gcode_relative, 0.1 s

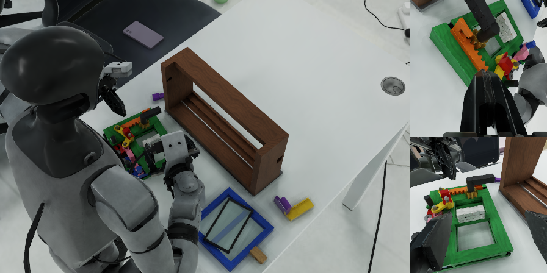R 219 19 79, 41 86 -29, 90 -44 -3, 79. L 215 167 58, 2 -78 -63, -70 -46 55, 0. Camera -168 -475 1054, 40 38 -84, 69 -72 0

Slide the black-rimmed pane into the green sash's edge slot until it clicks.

T1 G91 G1 X-5.4 Y-12.2 Z0.6 A-0.5 B0.4 C-2.4 S79.8
